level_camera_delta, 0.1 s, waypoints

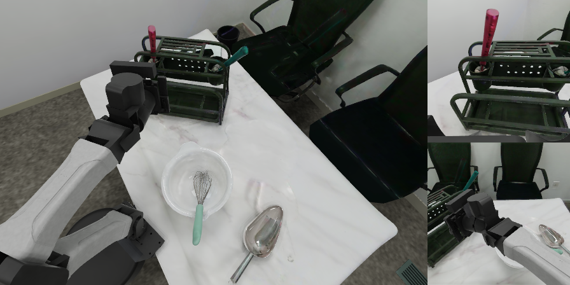R -174 478 390, 4 36 93, 100 2 -5, 59. Camera 724, 0 90 44, 100 0 0

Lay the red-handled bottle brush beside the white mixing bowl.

R499475531515497511501
